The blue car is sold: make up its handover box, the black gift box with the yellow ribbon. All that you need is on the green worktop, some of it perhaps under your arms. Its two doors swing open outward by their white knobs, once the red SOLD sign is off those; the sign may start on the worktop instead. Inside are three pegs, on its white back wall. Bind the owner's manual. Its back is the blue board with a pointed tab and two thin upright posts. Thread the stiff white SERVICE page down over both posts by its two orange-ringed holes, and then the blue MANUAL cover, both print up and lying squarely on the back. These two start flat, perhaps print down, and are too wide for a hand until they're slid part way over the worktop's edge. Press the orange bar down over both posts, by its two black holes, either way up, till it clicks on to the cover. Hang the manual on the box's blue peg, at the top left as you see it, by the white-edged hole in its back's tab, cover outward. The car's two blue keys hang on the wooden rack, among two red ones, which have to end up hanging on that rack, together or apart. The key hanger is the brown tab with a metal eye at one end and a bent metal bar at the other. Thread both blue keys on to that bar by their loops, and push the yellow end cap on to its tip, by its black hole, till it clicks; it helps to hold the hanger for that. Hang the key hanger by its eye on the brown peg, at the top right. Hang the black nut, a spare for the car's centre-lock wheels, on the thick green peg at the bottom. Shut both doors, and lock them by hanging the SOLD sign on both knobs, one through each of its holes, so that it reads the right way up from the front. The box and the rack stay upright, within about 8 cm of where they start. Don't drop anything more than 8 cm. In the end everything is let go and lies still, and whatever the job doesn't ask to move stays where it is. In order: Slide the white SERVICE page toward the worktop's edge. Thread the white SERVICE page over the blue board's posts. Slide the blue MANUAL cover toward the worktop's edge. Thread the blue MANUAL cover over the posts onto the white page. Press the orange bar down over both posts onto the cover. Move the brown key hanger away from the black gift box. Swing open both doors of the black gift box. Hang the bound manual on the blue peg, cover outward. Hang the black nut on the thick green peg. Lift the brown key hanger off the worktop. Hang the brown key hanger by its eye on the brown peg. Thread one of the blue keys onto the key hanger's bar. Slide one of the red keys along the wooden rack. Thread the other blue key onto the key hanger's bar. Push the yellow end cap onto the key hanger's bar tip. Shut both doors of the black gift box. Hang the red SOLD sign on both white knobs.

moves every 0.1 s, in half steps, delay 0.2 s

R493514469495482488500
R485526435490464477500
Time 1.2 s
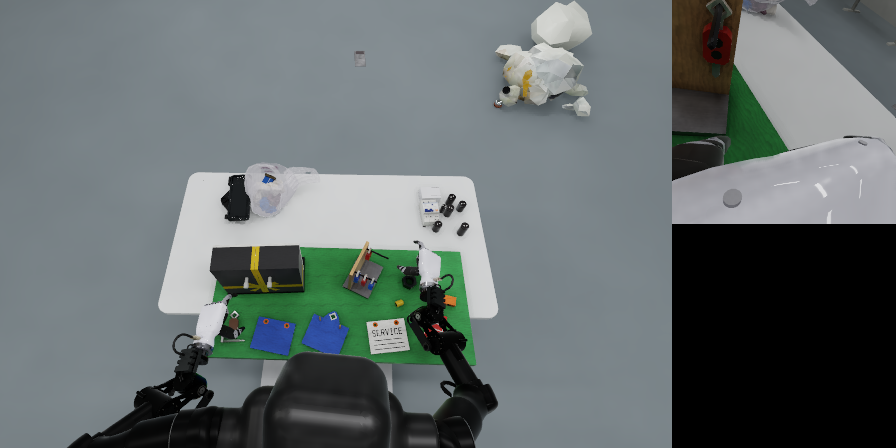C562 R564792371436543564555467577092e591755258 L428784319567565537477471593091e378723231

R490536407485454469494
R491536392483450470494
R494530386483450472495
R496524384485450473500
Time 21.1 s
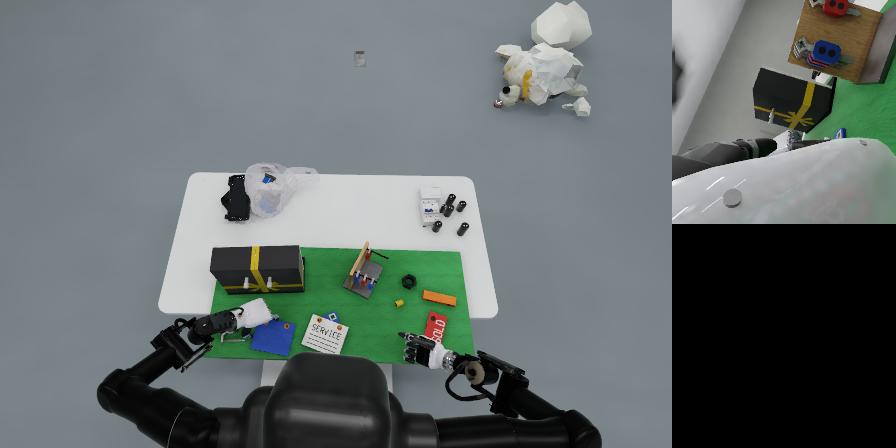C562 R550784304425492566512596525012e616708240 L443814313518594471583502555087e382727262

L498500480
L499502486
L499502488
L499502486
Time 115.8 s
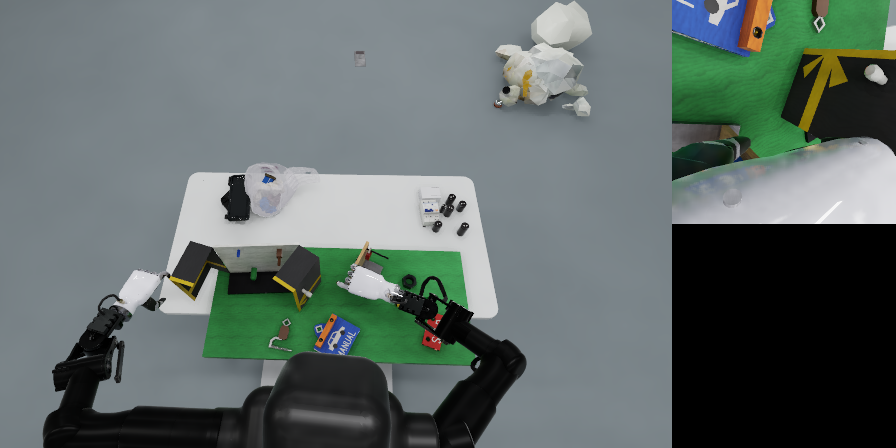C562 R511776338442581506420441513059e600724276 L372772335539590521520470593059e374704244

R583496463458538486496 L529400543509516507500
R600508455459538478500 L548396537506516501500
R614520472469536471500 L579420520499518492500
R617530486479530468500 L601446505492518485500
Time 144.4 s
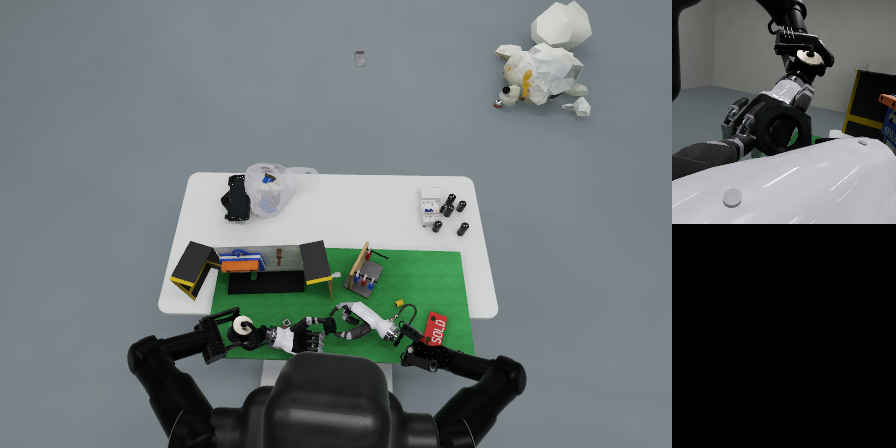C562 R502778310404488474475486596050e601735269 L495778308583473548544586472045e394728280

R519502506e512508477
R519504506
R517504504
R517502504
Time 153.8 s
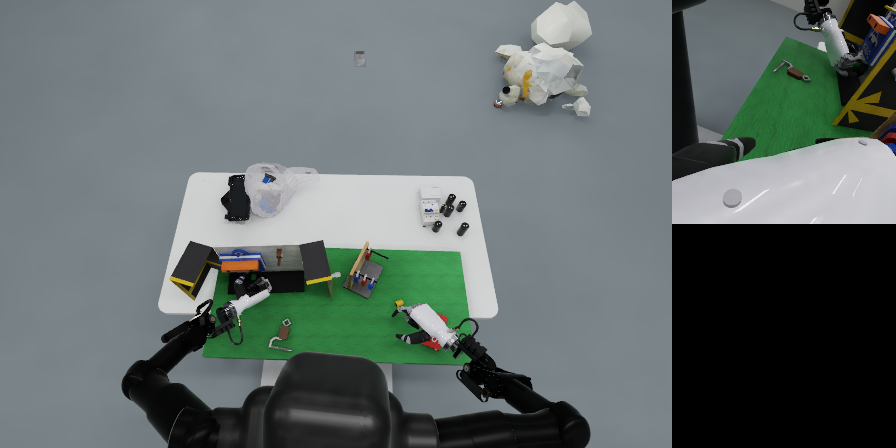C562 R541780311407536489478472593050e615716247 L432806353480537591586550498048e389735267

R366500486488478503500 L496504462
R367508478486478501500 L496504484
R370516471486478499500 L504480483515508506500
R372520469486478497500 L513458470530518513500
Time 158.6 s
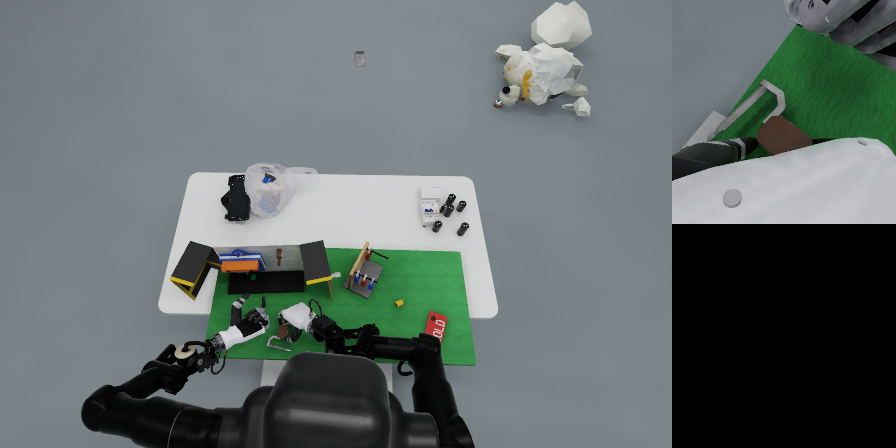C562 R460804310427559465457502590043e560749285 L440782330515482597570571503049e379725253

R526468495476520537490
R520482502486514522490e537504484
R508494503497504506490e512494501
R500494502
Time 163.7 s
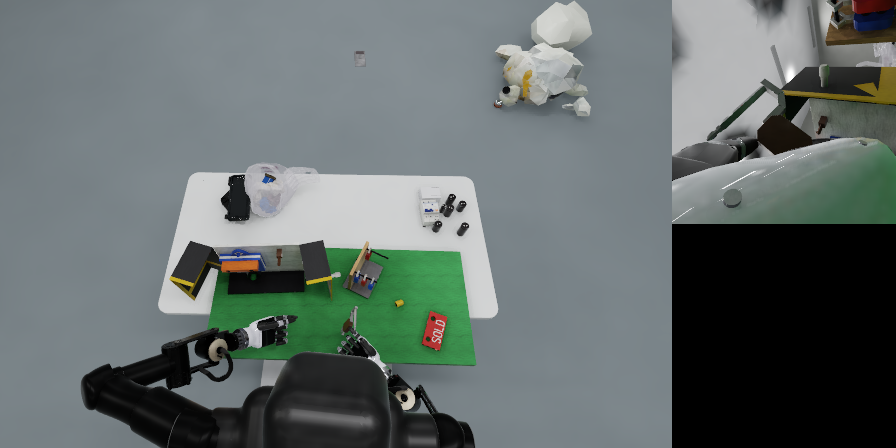C562 R512781308468452582475588541043e574761206 L472779312593483533500589546046e380718264

L557488492554540520500
L563490491554540518500
L574490492554540516500
L580494494556542516500
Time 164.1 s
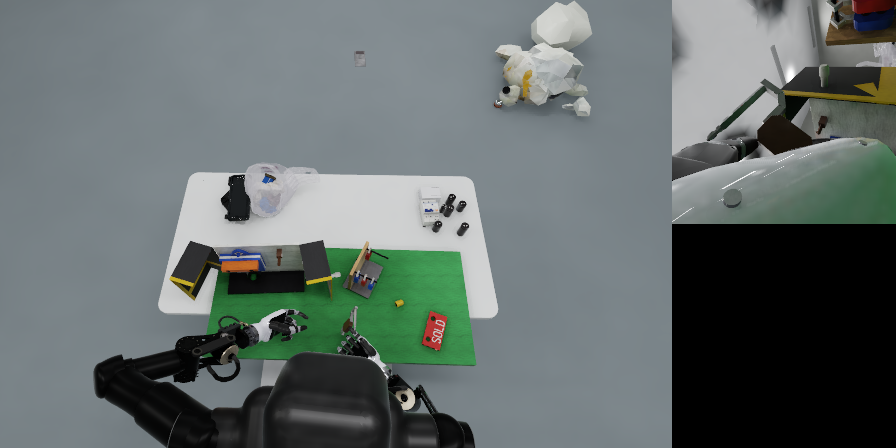C562 R512781308468452582475588541043e574761206 L482779310600494500504565576046e384721271

L587498505552536515500
L590498517546528513500
L560496512525516507500e539524530
L526492503508506501500e515514506
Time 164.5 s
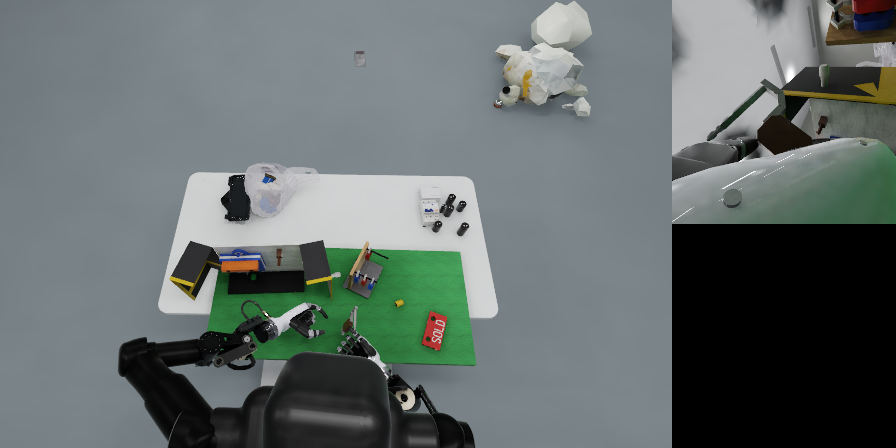C562 R512781308468452582475588541043e574761206 L497780311596511476519535592046e392725279

L502504498
hold
hold
hold
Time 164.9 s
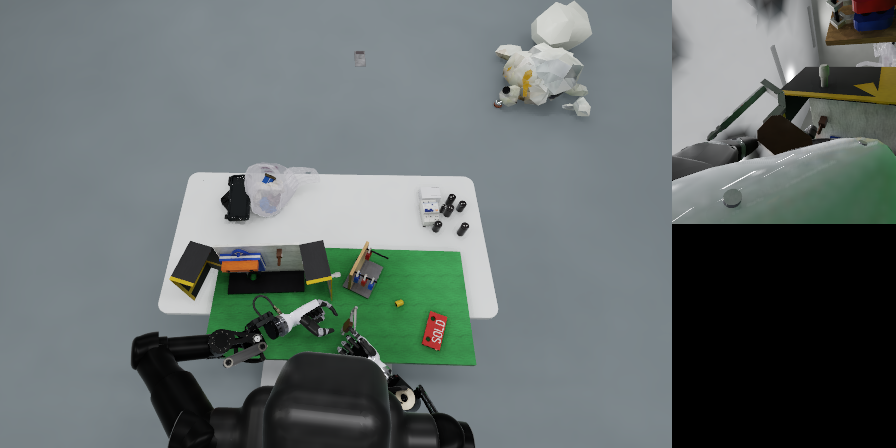C562 R512781308468452582475588541043e574761206 L500779311596513474521532592046e396727283

L518500498500504504500
L532500497501506510500
L528496497501506508500
L526496495
L521500494
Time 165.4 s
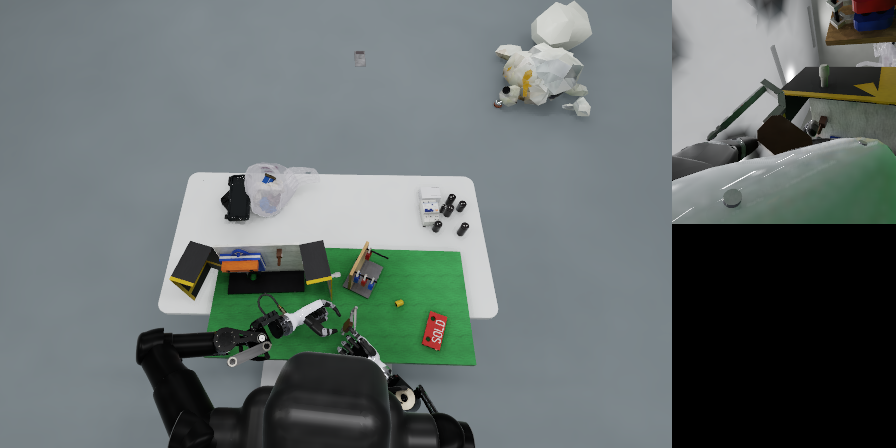C562 R512781308468452582475588541043e574761206 L504780311594517472522533592046e399727285

L519502494
L516502496e510518497
L514502497e508518495
L511506493
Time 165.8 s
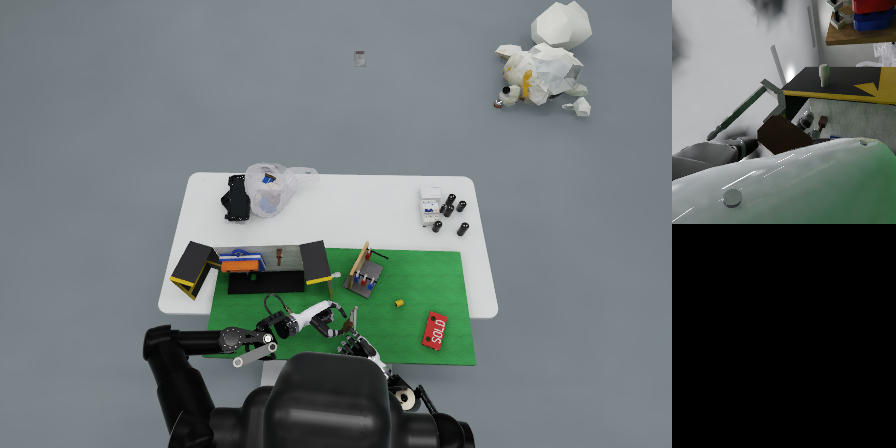C562 R512781308468452582475588541043e574761206 L508779310594518471522532592046e401729286

L508502495
L508502497
L508502497
L508502497
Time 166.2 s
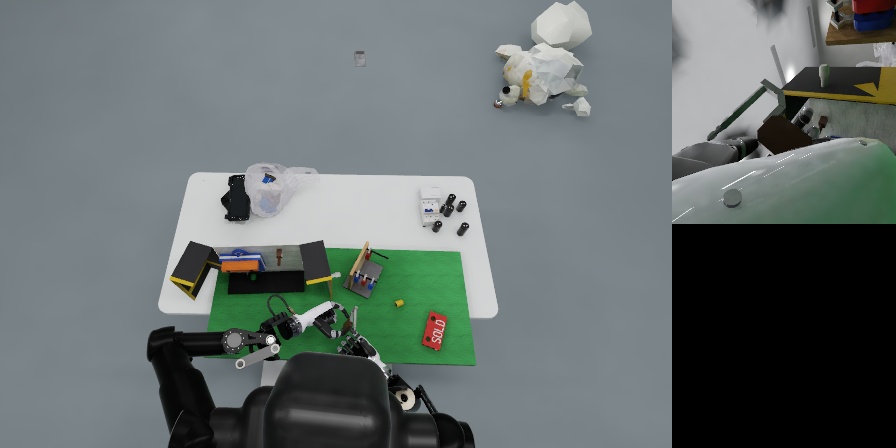C562 R512781308468452582475588541043e574761206 L509780309594517471522533592046e403731286

L504502500500502502460
L502502500500502502460e499510494
L500500500500500500476e499510492
L500502498500498500476
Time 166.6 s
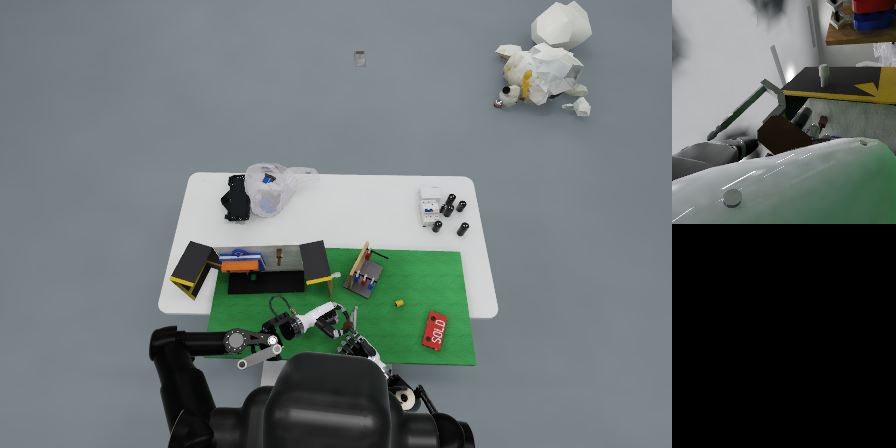C562 R512781308468452582475588541043e574761206 L510780309594518470523533592029e403731286

L500500500500500500476
hold
hold
hold
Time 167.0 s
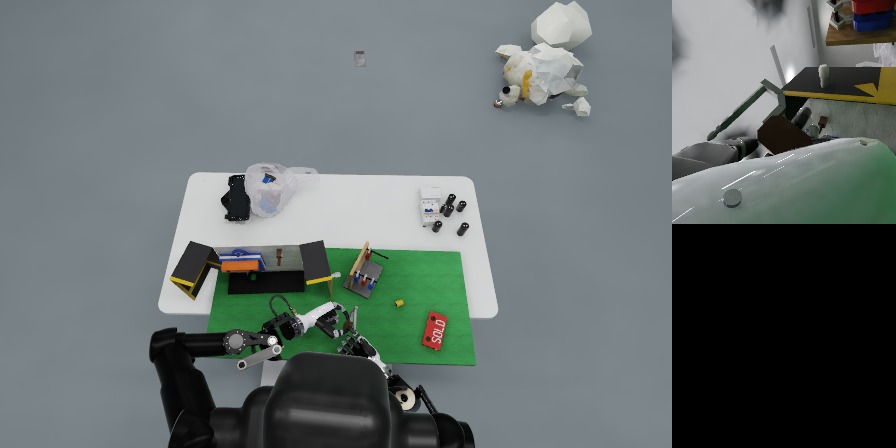C562 R512781308468452582475588541043e574761206 L510780309594518470523533592029e403732286

hold
R500500500500500500519
R500500500500500500519
R500500500500500500515
R500500500500500500505
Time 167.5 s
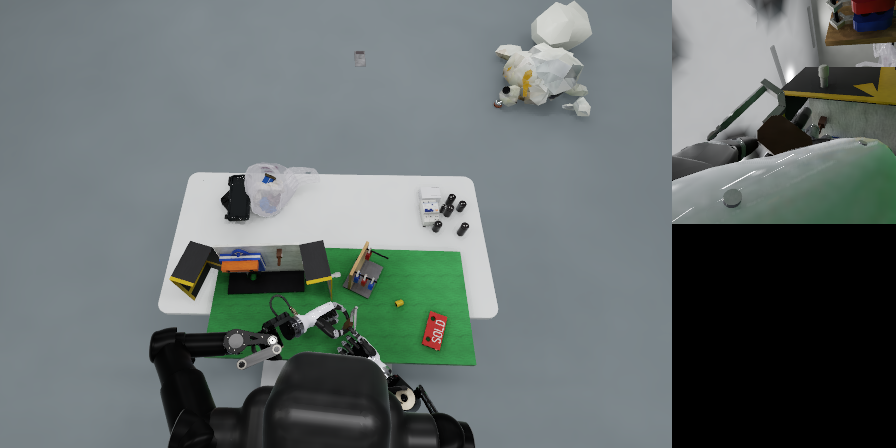C562 R512781308468452582475588541049e574761206 L510780309594518470523533592029e403732286

hold
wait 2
R506510485
R511516473
R511522471
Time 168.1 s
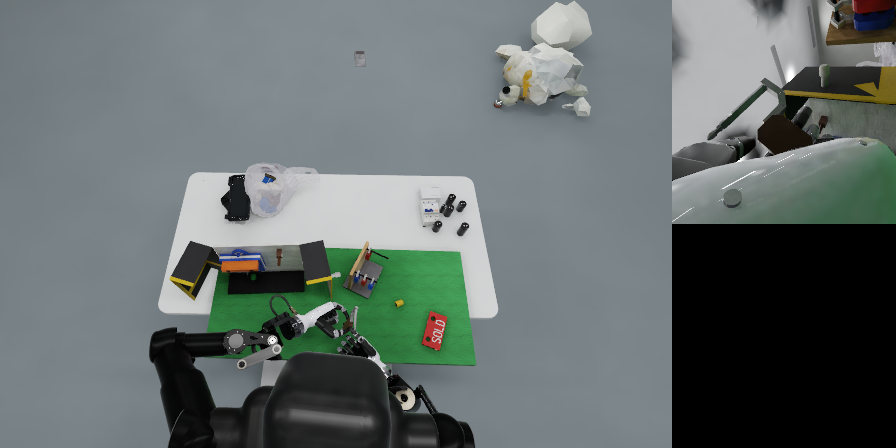C562 R512781307468451581474587542051e574761206 L510780309594518470523533591029e403732286

R506518479 L498498504
R504518481 L501498506
R504512483e516490496
R506512485e518490498
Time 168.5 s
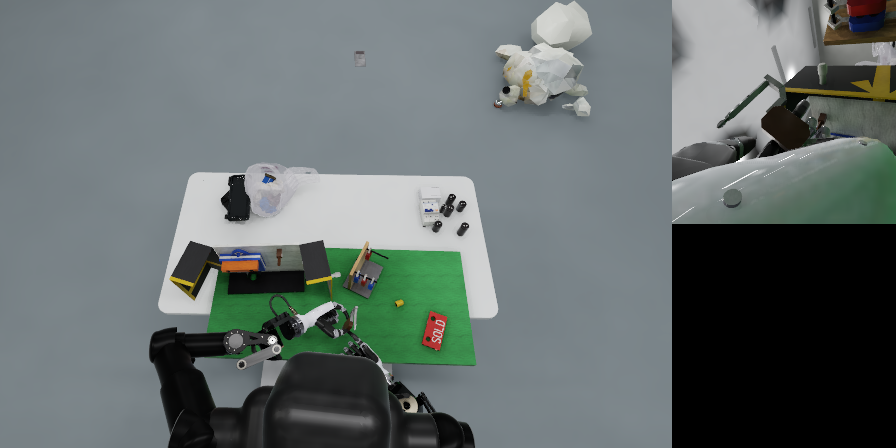C562 R514784303468452582474587541051e575759203 L510780309594518471522533592029e403732286

R506510485 L502500496
R507510487 L502500496
R507512487
R505510487
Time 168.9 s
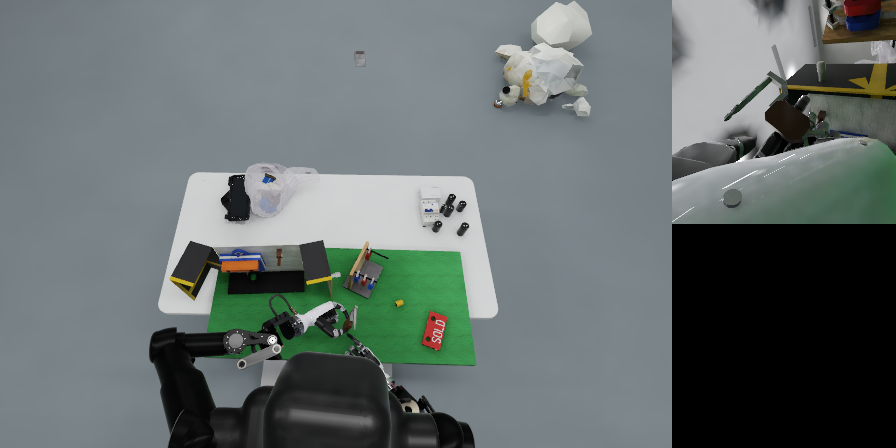C562 R515785300468452582474587541051e577757202 L510780309594518471522533592029e403732286

R503506492
R502504496
hold
hold
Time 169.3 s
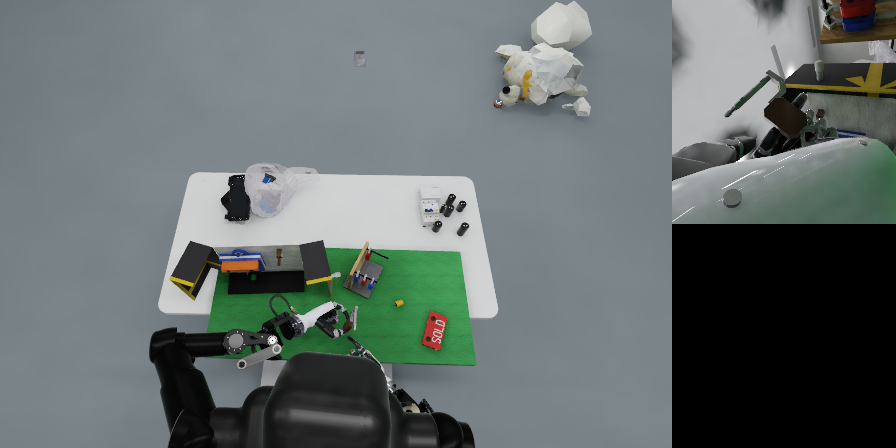C562 R515786299468452582474587541051e578757202 L510780309594518470523533592029e403732285

R523498524512500481496 L481508492480498498490
R545494548524500461500 L464516484461496496490
R559484566533500450500 L442526484447492497490
R559480566535498446500 L432532483439490496490
R557478562536498444495 L426534484435490497490
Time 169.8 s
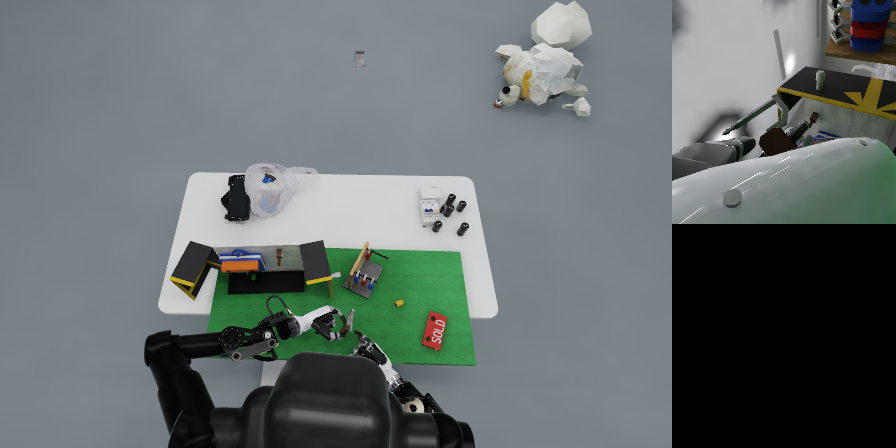C562 R522786306456450575494585553051e582757206 L506782305595507468523555580029e399731283

R552478557536496442495 L424536482434490499490
R543480550536492442494 L424534482434490499490
R539480544536490444500 L426534482433490497490
R536486538534490444500 L432532483441492496490
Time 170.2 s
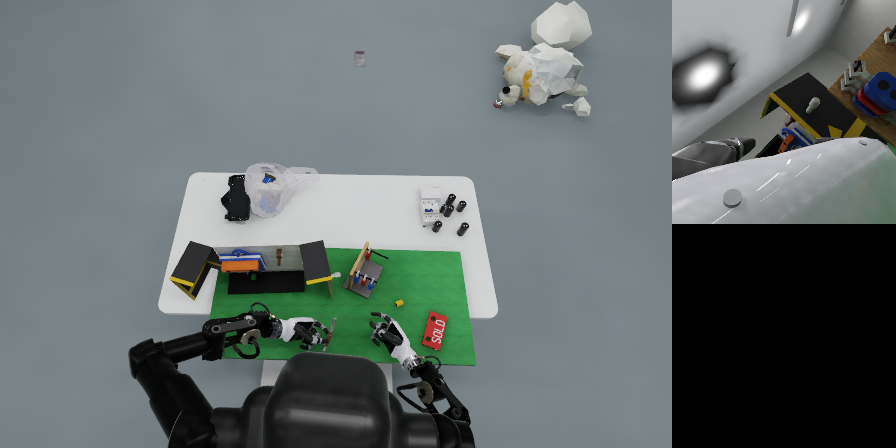C562 R533782317433456560524564573046e589756214 L492788299596489474522586546029e393730278

R534494537532488444500 L438530484447492497490
R528502535532486444500 L444528484450492499490
R526510535532486442500 L448526483454494499490
R519528548533492446500 L471518491476496499490e508490519
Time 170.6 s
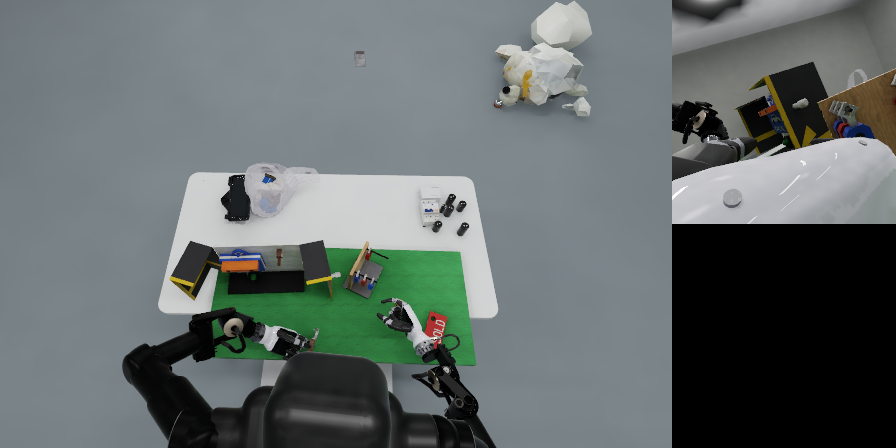C562 R539781324414475545536532588044e595754221 L480793295596477487524597508029e392730276

R515542563533496448500 L492510499494498501490e509480525
R493546571522510476500 L502492516
R476540577510522501500 L501496510
R475524545503514508500
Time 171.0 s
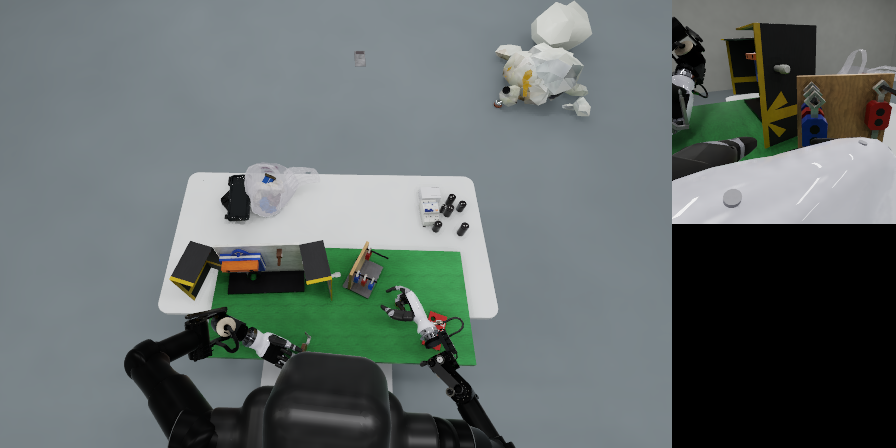C562 R542789336409497541541500591044e595757230 L477795293596475491525597498029e393729278

R488504515 Le503492510
Le503490510
L501496506
hold
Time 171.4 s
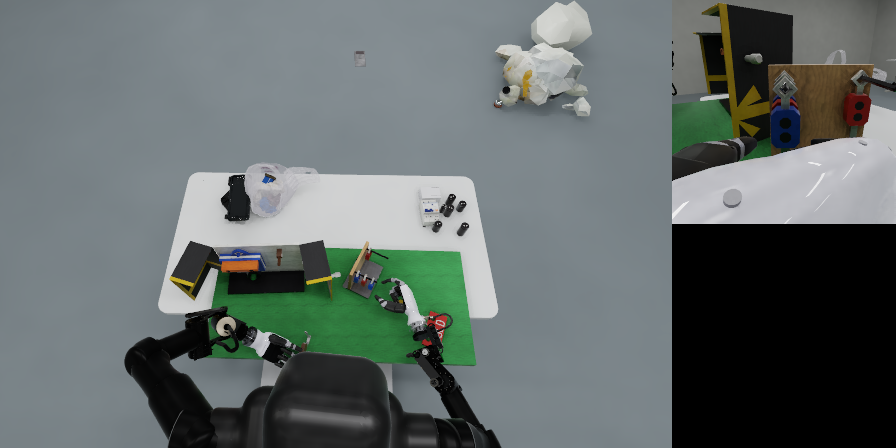C562 R539792341412493546546501589044e589762234 L476795294597476491524597498029e393728279

L498502498
L498502498
hold
hold
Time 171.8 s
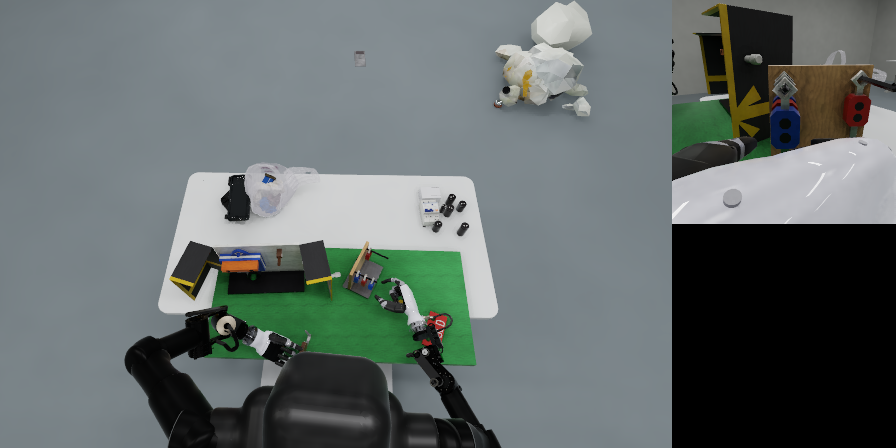C562 R539792341412493546546501589044e589762234 L476795294597476491524597498029e393727280

hold
R489500507
R479500512
R475500511
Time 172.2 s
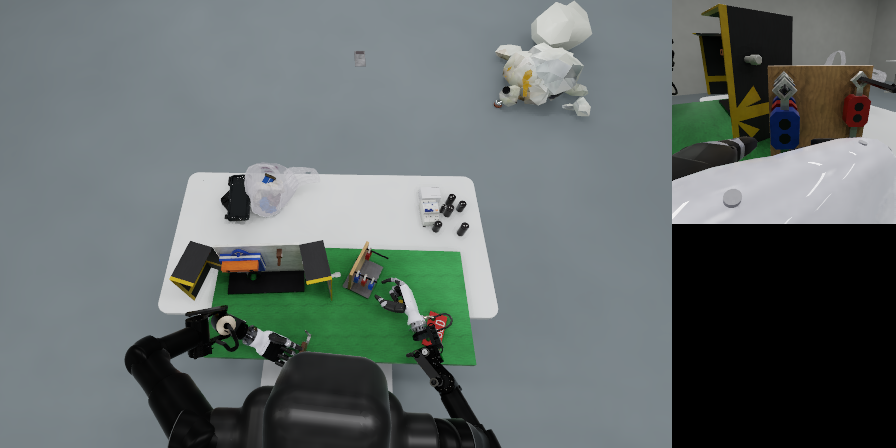C562 R538792342412493547547501588044e588762235 L476795294597476491524597498029e393727280

R481502508
R485502508
R488502505
R488500505
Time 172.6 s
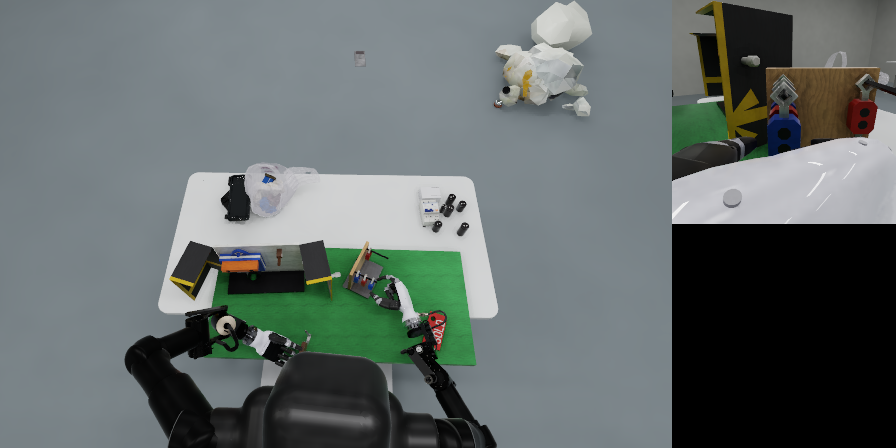C562 R534792344412493546546501589044e586763237 L476795294597476491524597498029e393727280

R486502505
R492502503500500500460
R496502500500500500460
R500502500500500500478
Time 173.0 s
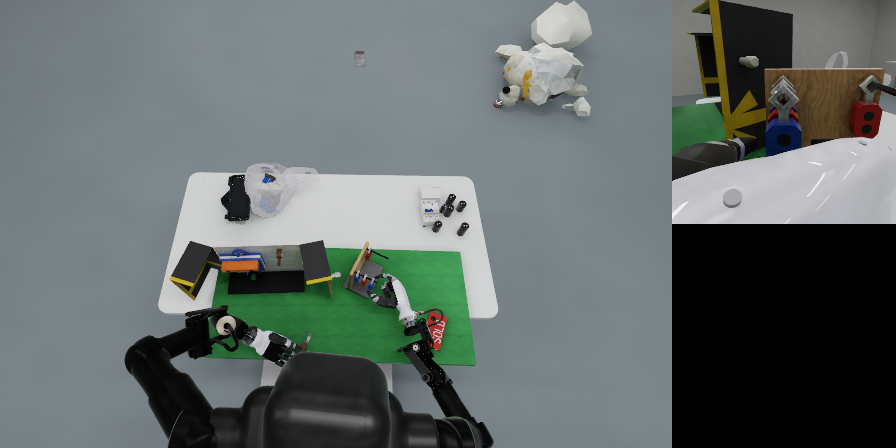C562 R532792345412493546546501589027e585764238 L476795294597476491524597498029e393727280

R500502498500500500478
R500502498500500500478
R500504498
R500508498
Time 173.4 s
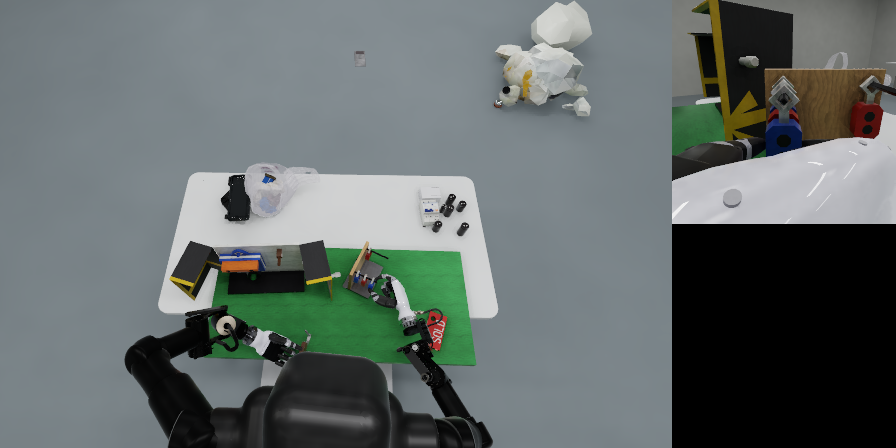C562 R532792345412493546547500588027e585764238 L476795294597476491524597498029e393727280

R500508498
R500506498
R500506498
R500506498
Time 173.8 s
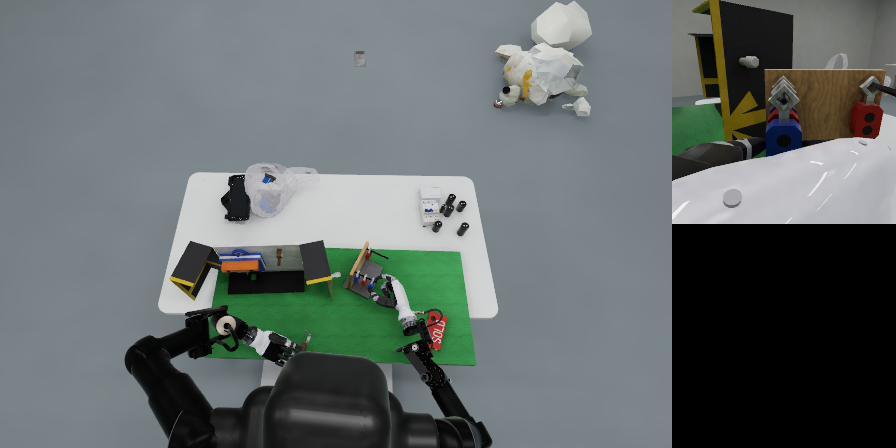C562 R532792345412492546547500588027e584764238 L476795294597476491524597498029e393727280

R500506498
R500506498
R500506498
R500506498
R500506498
R500506498
R500506498
R500506498
R502506498
R504498498
R506488497
R508490495
R506492497
R510494495
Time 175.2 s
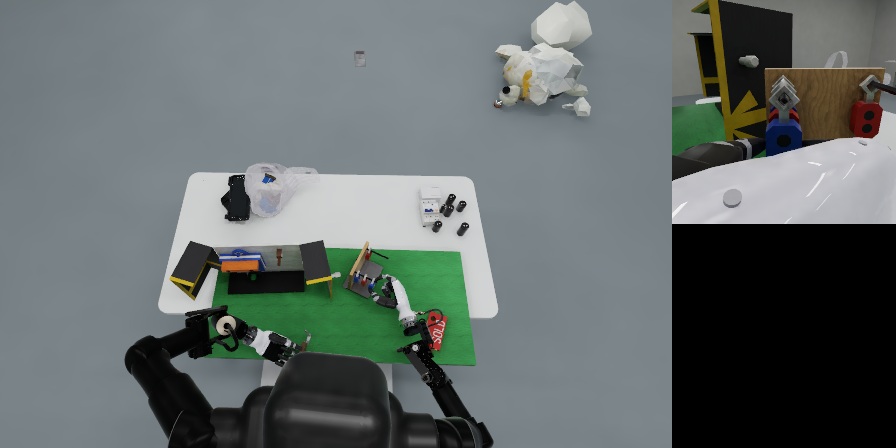C562 R533792344412493547547501588027e585764238 L476795294597476491524597498029e393727280

R515492492
R519494492
R519494492
R515494494
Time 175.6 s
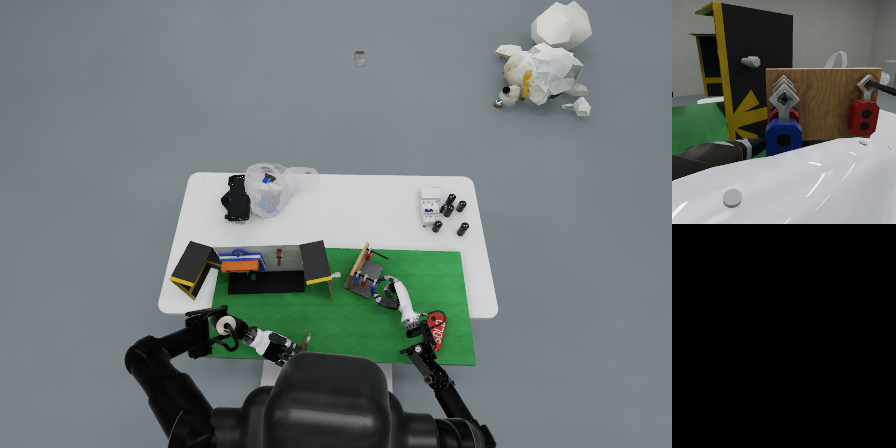C562 R535791343412493546546501589027e587763236 L476795294597476491524597498029e393727280

R515494494
R515494494
R515496494
R508490499
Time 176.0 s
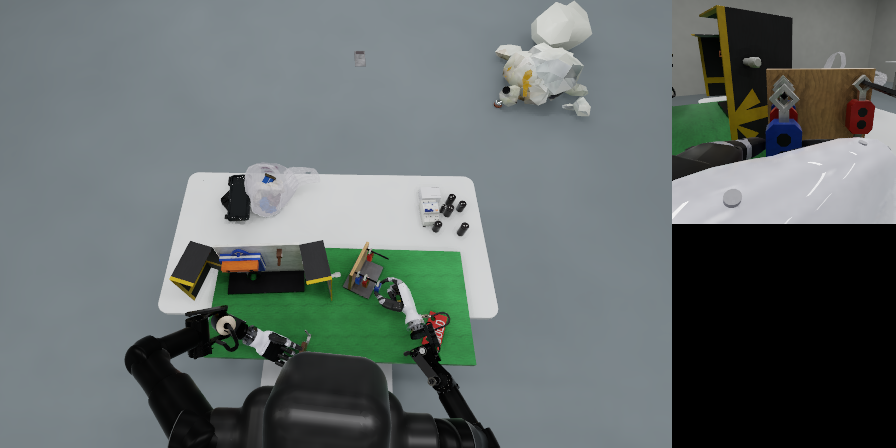C562 R538792341412494547547502588027e588762235 L476795294597476491524597498029e393727280

R502490502
R500488502
R500488502
R500488502
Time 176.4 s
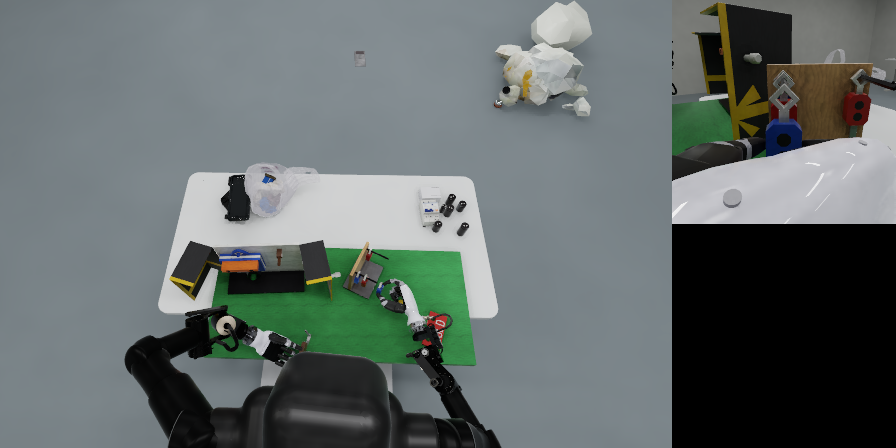C562 R539792341412494547547502588027e589762234 L476795294597476491524597498029e393727280

R500488502
R500492502
R500496502
hold
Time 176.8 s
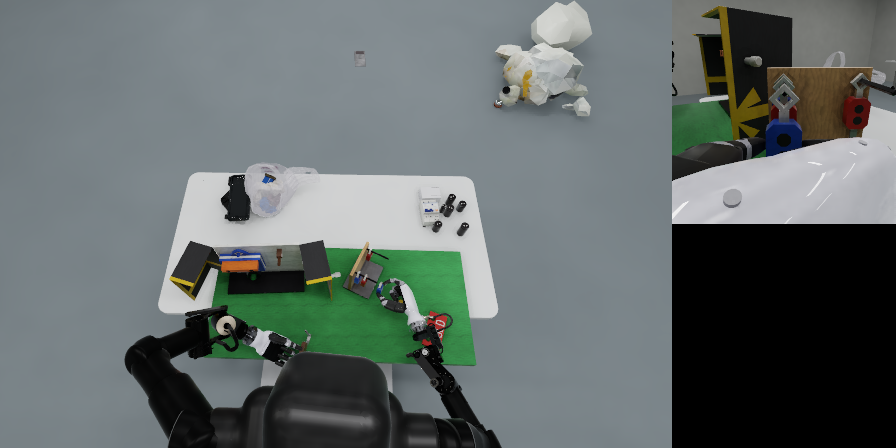C562 R539791341412493547547501588027e589762234 L476795294597476491524597498029e393727280

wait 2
R506498497
R510498497
R512500495
R509502493
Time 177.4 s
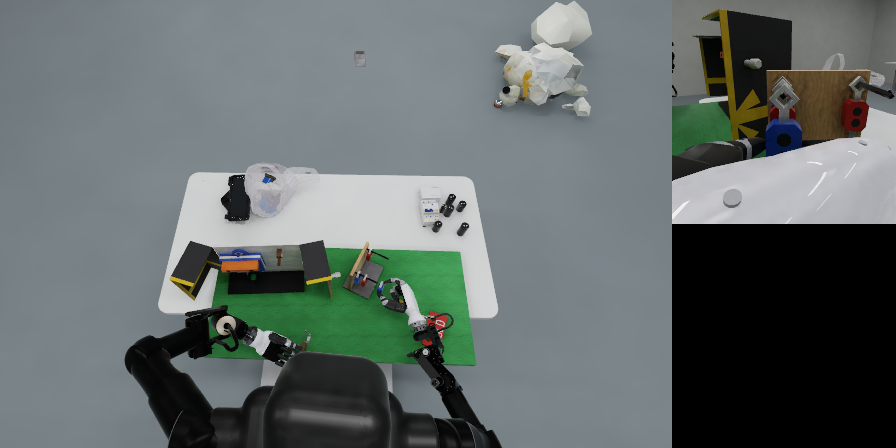C562 R540790341412493547547500588027e590761234 L476795294597476491524597498029e393727280

R497510454493482493490
R485516417487464487490
R469508393484450486490
R454498386484444486490
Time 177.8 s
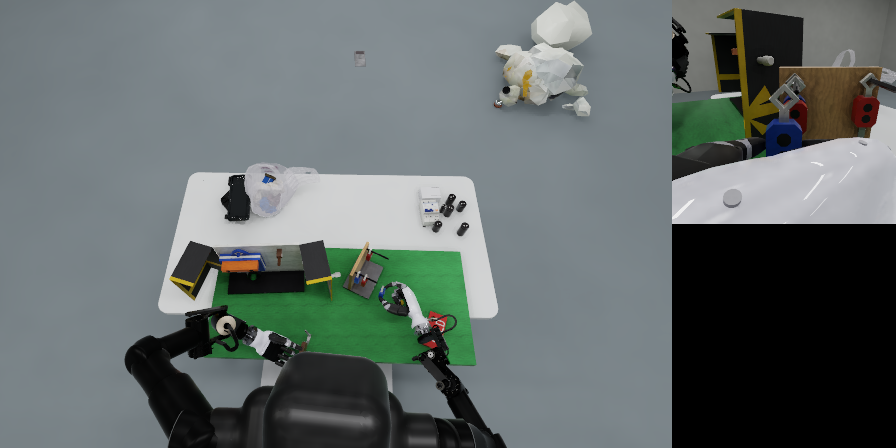C562 R539792332406498535535503594027e594757232 L476795294597476491524597498029e393727280

R438478392491440487490
R429464403495438488490
R423448418503436486490
R422440428510434485490
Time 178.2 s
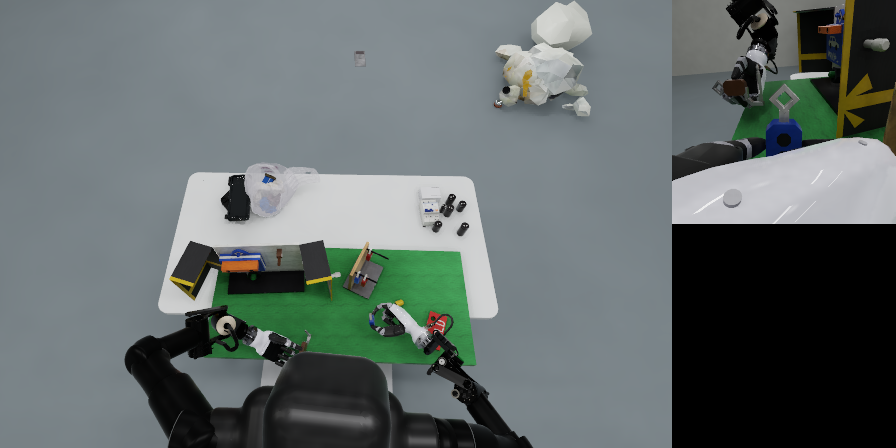C562 R527788310401508493494509599027e604747233 L476795294597476491524597498029e393727280

R424438444520436484490
R427440457528438481490
R429448473536444478490
R430452485542446477490
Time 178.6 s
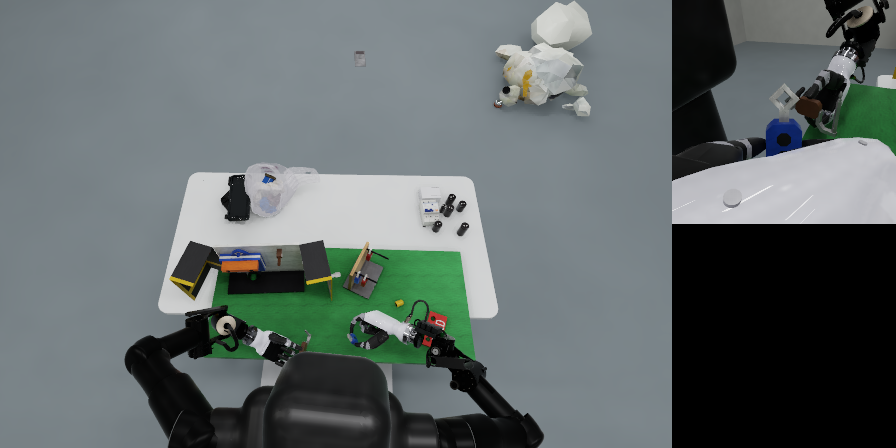C562 R512777297416524452451502587027e605744246 L476795294597476491524597498029e393727280

R434460499546450475490
R437466509547454473490
R436476519549460471490
R436484525553462470490e435450611
